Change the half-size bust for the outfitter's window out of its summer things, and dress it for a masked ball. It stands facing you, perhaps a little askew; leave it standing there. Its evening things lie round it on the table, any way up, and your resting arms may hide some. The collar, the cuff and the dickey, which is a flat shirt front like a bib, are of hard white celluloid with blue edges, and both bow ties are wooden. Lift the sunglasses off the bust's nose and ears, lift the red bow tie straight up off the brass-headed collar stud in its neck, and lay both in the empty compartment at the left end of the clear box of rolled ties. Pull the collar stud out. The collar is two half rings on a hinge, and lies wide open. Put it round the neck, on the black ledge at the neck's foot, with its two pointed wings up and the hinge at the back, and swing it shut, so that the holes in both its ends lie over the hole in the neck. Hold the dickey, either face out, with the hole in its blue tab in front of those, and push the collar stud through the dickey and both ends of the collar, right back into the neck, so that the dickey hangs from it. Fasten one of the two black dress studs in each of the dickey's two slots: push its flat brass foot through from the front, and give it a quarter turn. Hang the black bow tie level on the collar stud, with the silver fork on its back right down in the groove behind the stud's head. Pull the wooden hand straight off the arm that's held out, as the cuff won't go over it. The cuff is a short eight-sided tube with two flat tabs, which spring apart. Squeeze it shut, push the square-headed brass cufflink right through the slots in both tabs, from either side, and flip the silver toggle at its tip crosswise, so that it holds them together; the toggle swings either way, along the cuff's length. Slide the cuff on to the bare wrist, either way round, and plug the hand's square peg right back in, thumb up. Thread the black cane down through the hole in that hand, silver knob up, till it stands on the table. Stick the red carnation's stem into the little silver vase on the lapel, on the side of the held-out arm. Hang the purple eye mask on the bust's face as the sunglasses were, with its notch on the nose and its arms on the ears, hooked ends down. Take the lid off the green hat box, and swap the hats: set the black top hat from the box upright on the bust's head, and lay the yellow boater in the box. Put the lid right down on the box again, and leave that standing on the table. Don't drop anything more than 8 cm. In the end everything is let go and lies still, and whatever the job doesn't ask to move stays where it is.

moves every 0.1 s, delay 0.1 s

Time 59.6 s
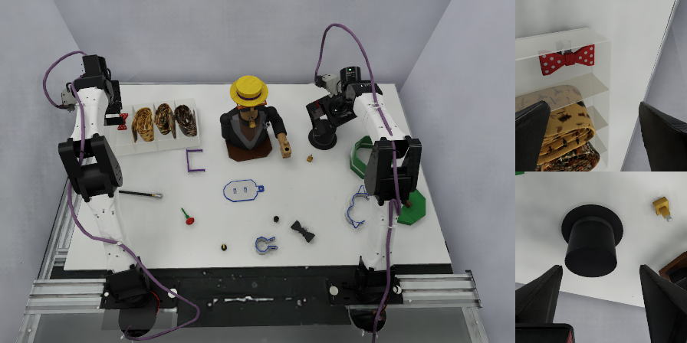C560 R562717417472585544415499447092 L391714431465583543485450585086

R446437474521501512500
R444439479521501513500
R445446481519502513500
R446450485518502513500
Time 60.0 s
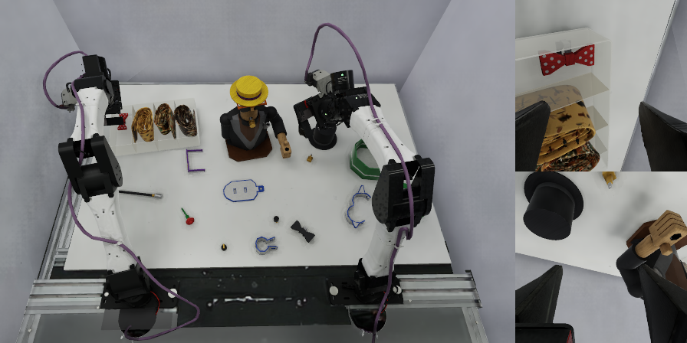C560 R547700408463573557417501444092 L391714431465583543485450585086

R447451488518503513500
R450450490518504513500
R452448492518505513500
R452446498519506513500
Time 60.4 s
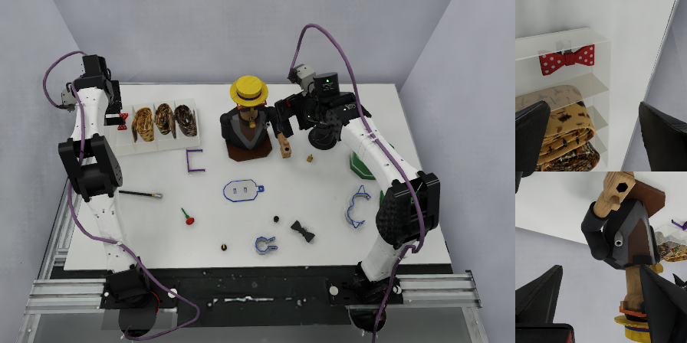C560 R529687402453559565419500441092 L391714431465583543485450585086

R451445503519506513500
R454448510518506512500
R459446516518506512500
R468451521516506511500
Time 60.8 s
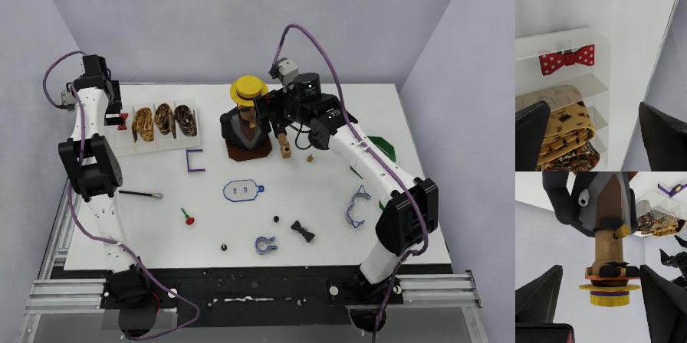C560 R512675400446545572420501440092 L391714431465583543485450585086

R475465520512506509500
R486481515507506506500
R492488509505506505500
R497490506504505504500
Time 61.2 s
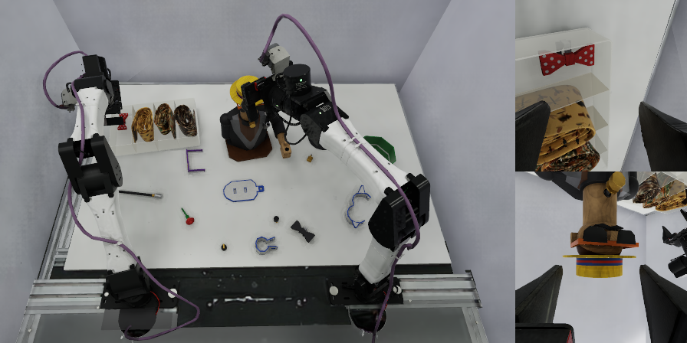C560 R505667405445535576419502441092 L391714431465583543485450585086

R498489505504505504500
R498490504503504504500
R498490504503504504500
R498492503503503503500
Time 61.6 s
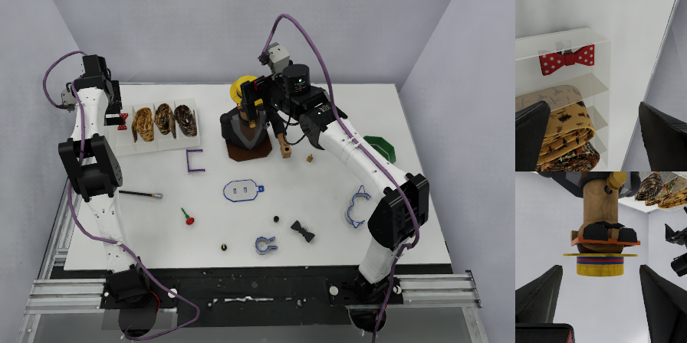C560 R505666405446533577418502442092 L391714431465583543485450585086

R499494503502502502500
R500497502
hold
hold
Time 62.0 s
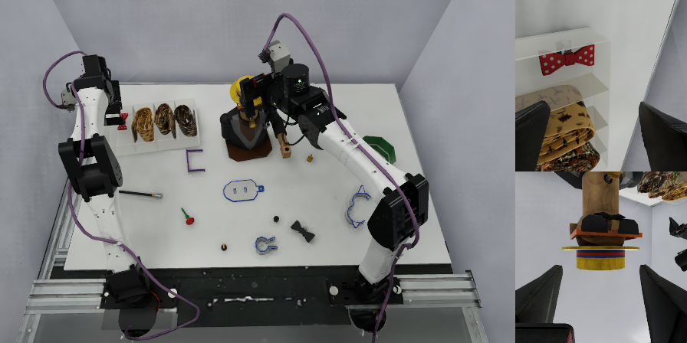C560 R504664406447530579417501444092 L391714431465583543485450585086

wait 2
R498502502
R497502505
R493504510
R491507514
R492508511
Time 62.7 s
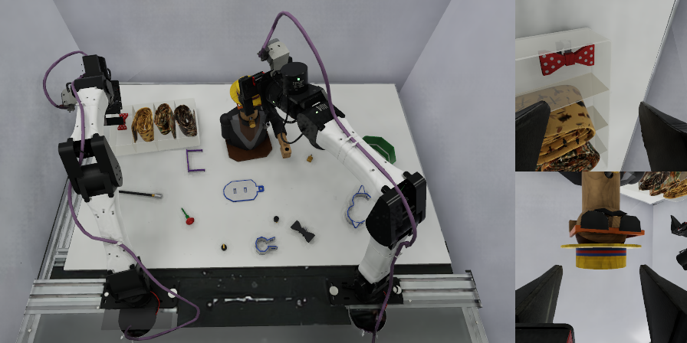C560 R503664408447530580417501444092 L391714431465583543485450585086

R493508510
R494505508
R494501509
R495501507
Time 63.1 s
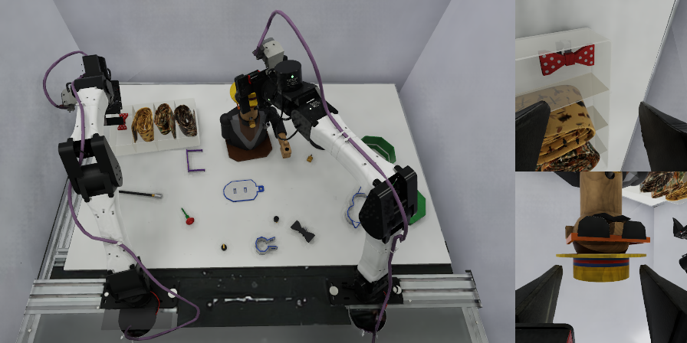C560 R501666411447531579417501444092 L391714431465583543485450585086

R496503506
R496504506
R495504507
R494505508
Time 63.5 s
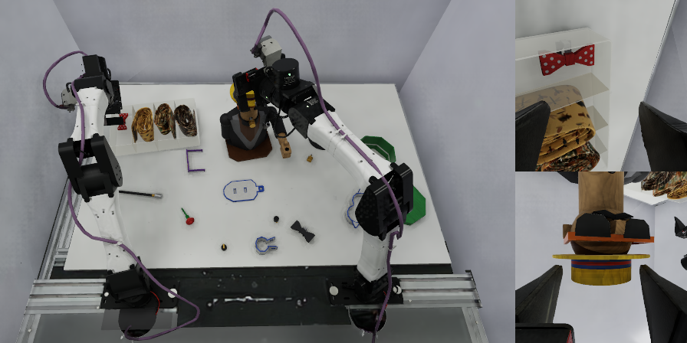C560 R500666413447530579417501444092 L391714431465583543485450585086

R496504506
R498503503
hold
hold
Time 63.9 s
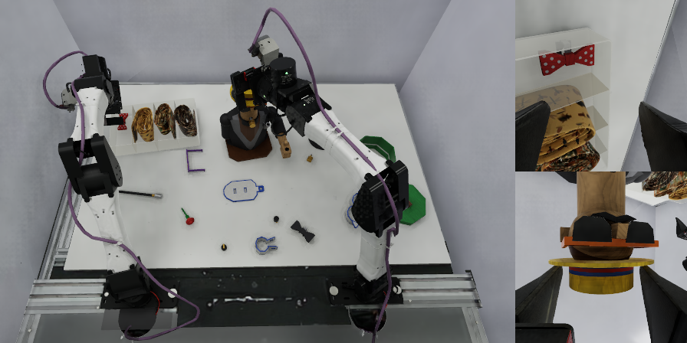C560 R499668415447531579417501444092 L391714431465583543485450585086

hold
hold
R499500500500500500460
R500501500500500500460
R500502500500500500460
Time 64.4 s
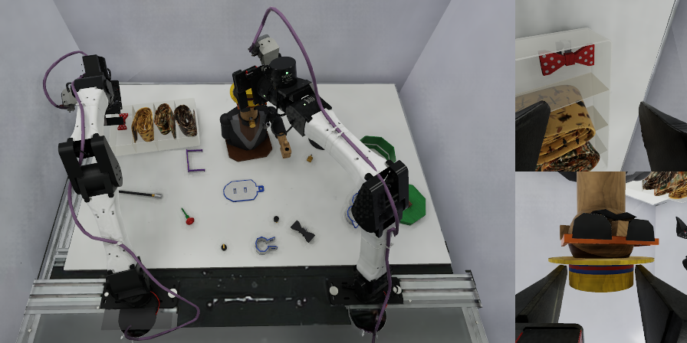C560 R499667415447530579417501444075 L391714431465583543485450585086

R500502500500500500460
R500502500500500500460
R500502500500500500460
R500502500
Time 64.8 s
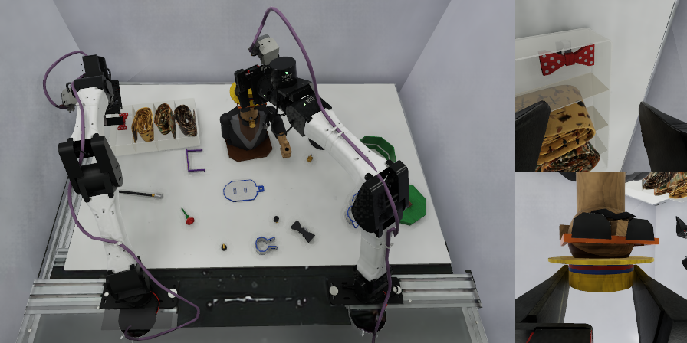C560 R499667415447530579417501444070 L391714431465583543485450585086

R500502500
R500502500
R500502500
R500503500
R500503500
R501504500
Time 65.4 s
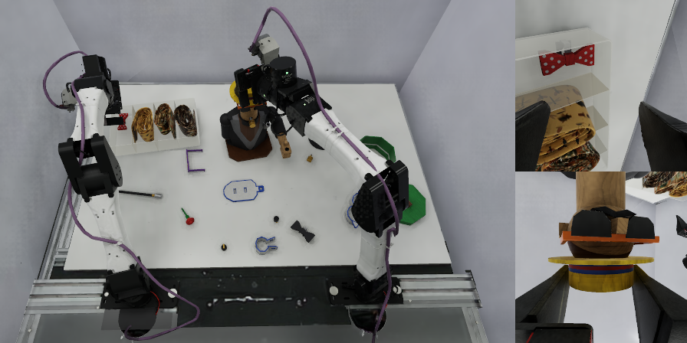C560 R499667415447529580417501444070 L391714431465583543485450585086

R500504500
R500504500
R500504499
R501504500
R500504500
R500504500
R500502499
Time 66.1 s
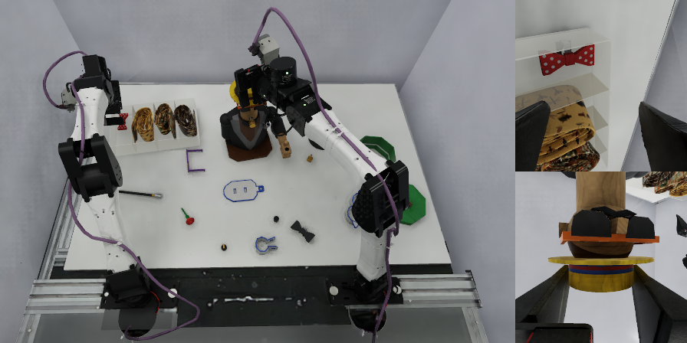C560 R499667415447529580417501444070 L391714431465583543485450585086

R501500499498500498490
R501496498
R501492498
R501485499
R500477500500500500490
R500477499
R501480498
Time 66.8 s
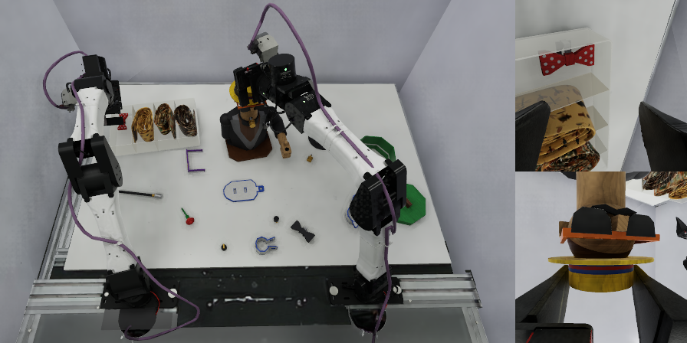C560 R498666415447531579417501444070 L391714431465583543485450585086

R501483498
R501484498
R501483498
R501483499
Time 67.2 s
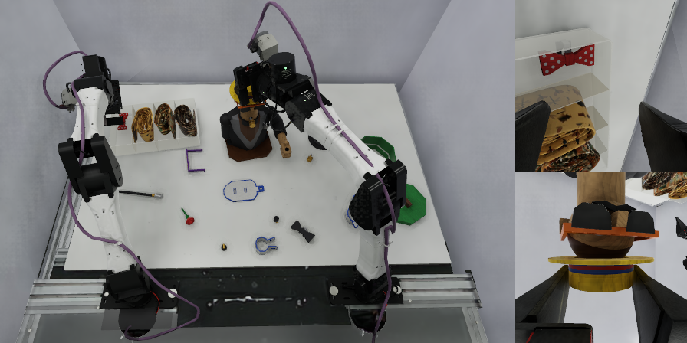C560 R499665415448532579417501444070 L391714431465583543485450585086

R500484499
R500489499
R500496499
hold
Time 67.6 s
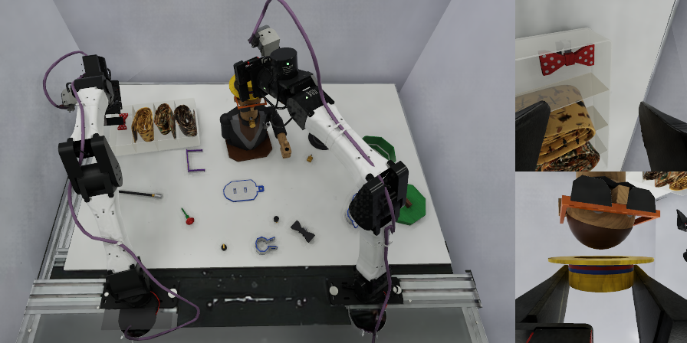C560 R499661415447530580417501444070 L391714431465583543485450585086

hold
hold
hold
hold
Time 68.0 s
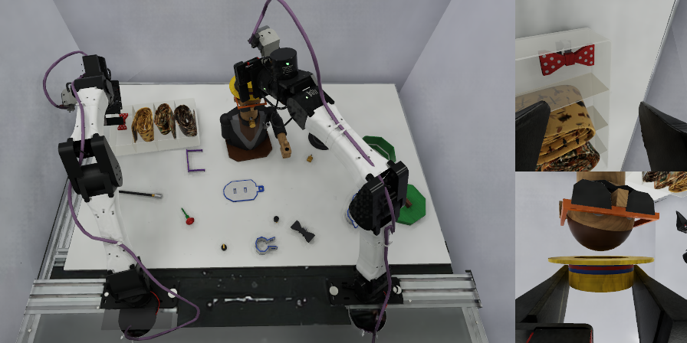C560 R499661415447531579417501444070 L391714431465583543485450585086

R506499499499501499490
R512498499498502499490
R521496497496503498490
R527491495495504498490
R539483494494505498490
R548476492494506498490
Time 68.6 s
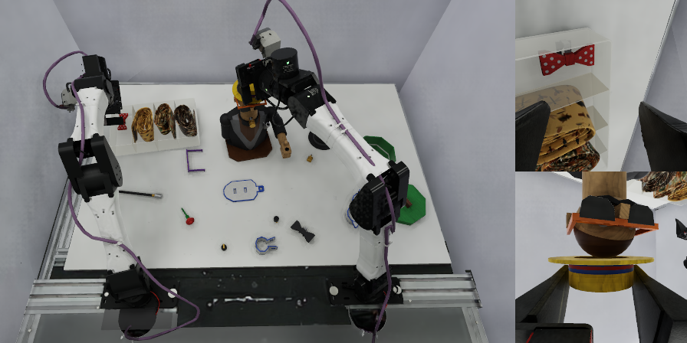C560 R502663414450536578416501446070 L391714431465583543485450585086

R548474490494506499490
R550475487494506499490
R548476484494505500490
R548479484494505500490
